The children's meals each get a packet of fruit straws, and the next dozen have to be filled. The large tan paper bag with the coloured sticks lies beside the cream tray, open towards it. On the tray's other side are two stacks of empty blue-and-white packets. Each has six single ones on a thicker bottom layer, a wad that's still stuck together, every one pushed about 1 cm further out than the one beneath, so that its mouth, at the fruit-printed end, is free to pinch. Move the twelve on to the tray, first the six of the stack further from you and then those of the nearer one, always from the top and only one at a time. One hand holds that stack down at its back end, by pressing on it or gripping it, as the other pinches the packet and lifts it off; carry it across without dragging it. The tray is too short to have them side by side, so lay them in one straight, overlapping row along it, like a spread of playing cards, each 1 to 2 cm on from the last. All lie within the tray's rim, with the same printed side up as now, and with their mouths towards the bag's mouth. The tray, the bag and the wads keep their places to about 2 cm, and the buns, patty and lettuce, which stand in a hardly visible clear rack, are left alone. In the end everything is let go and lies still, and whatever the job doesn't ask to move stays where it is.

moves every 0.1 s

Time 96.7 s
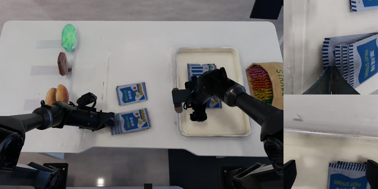C569 R541708318494600499492500600085 L469714305558581507580441512000

R458494493499498502500 L498504497
R458494492499498502500 L498504497
R457494492499497502500 L498504497
R456494491499498502500 L498504497
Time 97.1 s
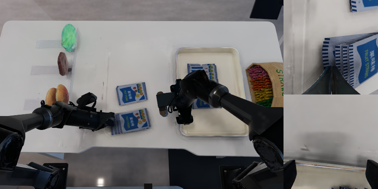C569 R529709315494600497488502599085 L469714305558581507580441512000

R456496491498498502500 L498504497
R457499490498498503500 L498504497
R460503491498498503500 L498504497
R464504492499498503500 L498504497
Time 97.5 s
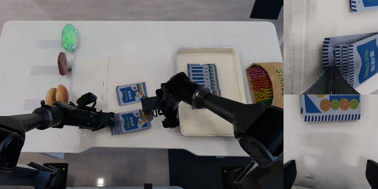C569 R519710312494600494485504599085 L469714305558581507580441512000

R470504495 L498504497
R474503497 L498504497
R478502499501500503500 L498504497
R479501501501501504500 L498504497
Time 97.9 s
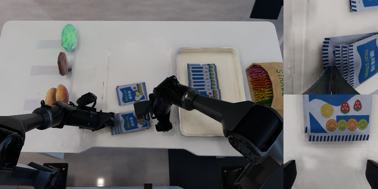C569 R513715309495600492483507598085 L469714305558581507580441512000

R481500501502501504500 L498504497
R482500501502501504500 L498504497
R483499502502501503500 L498504497
R484500502502501503500 L498504497
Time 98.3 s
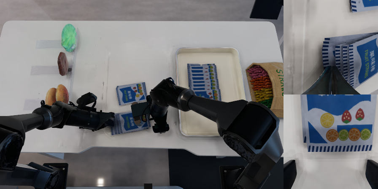C569 R511717309495599491484508598085 L469714305558581507580441512000

R484500502502501504500 L498504497
R485498503502500504500 L498504497
R487495503502500504500 L498504497
R489494503502500503500 L498504497
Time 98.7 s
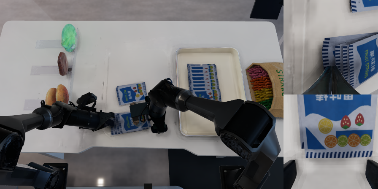C569 R510718309495599491484508598085 L469714305558581507580441512000

R489494502502500503500 L498504497
R489494502502500503500 L498504497
R489494502502500503500 L498504497
R491495502502500503500 L498504497
R494496502 L498504497
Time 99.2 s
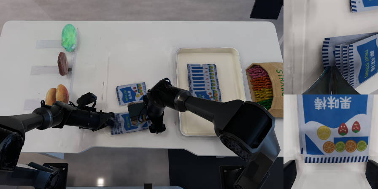C569 R508717309493599493483506598085 L469714305558581507580441512000

R497497501 L498504497
R499498501 L498504497
L498504497
L498504497
L498504497
R499498502500498500500 L498504497
R498498503500496500500 L498504497
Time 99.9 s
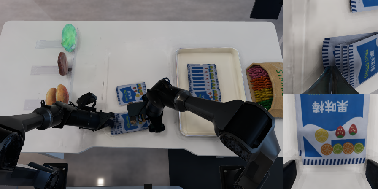C569 R506717310492599494483505598085 L469714305558581507580441512000

R499499502500497500500 L498504497
L498504497
R503502499 L498504497
R503502499 L498504497
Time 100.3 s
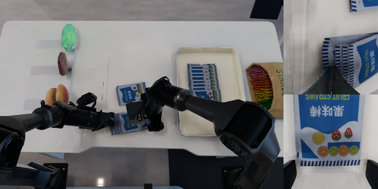C569 R506716311491599494481504598085 L469714305558581507580441512000

R503502499 L498504497
R502502499 L498504497
R502502499 L498504497
R502502499 L498504497
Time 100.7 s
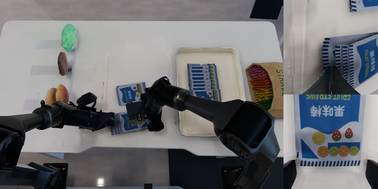C569 R506716311491599494480504598085 L469714305558581507580441512000

R502502499 L498504497
L498504497
L498504497
L498504497
L498504497
R501500500500500500495 L498504497
R501500500500500500495 L498504497
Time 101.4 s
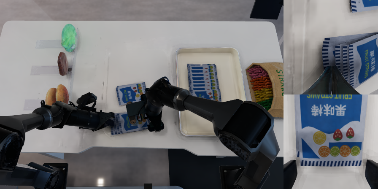C569 R506717310491599494480505598083 L469714305558581507580441512000

R500500500500500500490 L498504497
R501500500500500500490 L498504497
R500500500500500500490 L498504497
R500500500500500500490 L498504497
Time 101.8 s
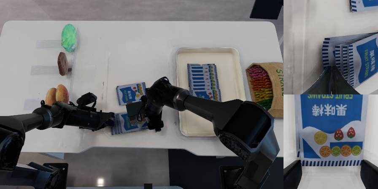C569 R506717310491599494480505598072 L469714305558581507580441512000

R502496500500500500490 L498504497
R503492500500500500495 L498504497
R509483501500501500495 L498504497
R513474503501502500495 L498504497
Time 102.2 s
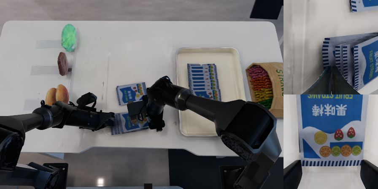C569 R507714310492599493481505598072 L469714305558581507580441512000

R521472506502502500505 L498504497
R528474507503503499500 L498504497
R535481508503503499500 L498504497
R540487508503503498500 L498504497
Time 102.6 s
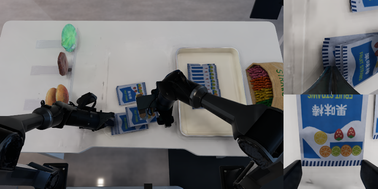C569 R515706312491599495486504599072 L469714305558581507580441512000

R542493508503502498500 L498504497
R542496508504502498500 L498504497
R541498508504502498500 L498504497
R540498509504502498500 L498504497
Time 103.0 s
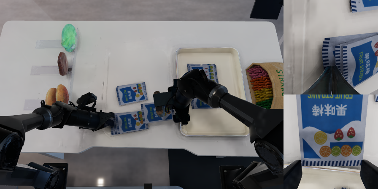C569 R529705314493600496490503599072 L469714305558581507580441512000

R540498511504502499500 L498504497
R540499512505502499500 L498504497
R539499512505502499500 L498504497
R539499512506502499500 L498504497
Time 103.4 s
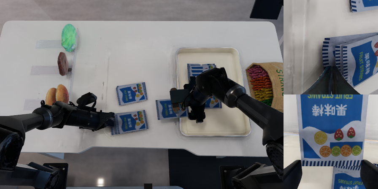C569 R542705316493600498494501600072 L469714305558581507580441512000

R539499512505502499500 L498504497
R540499512505502499500 L498504497
R540499512505502499500 L498504497
R540499511505502499500 L498504497
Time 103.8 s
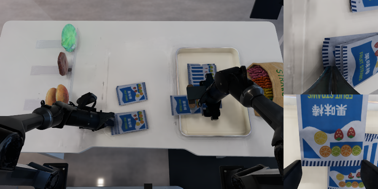C569 R555705319494600501498499600072 L469714305558581507580441512000

R539500511505502498500 L498504497
R539501511505502498500 L498504497
R534507510505501498500 L498504497
R529511508505501498500 L498504497
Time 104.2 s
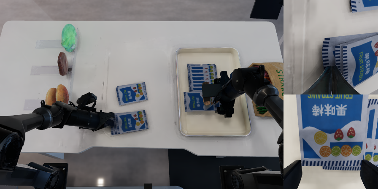C569 R566705321494600504501496600072 L469714305558581507580441512000

R522512507504501499500 L498504497
R516514505503500499500 L498504497
R511515504 L498504497
R508514503 L498504497
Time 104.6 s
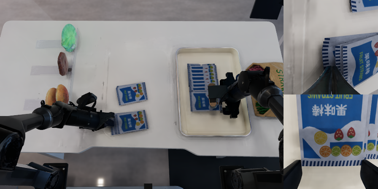C569 R572709322495600507502493600072 L469714305558581507580441512000

R505512503 L498504497
R503511502 L498504497
R502511502 L498504497
R502511502 L498504497
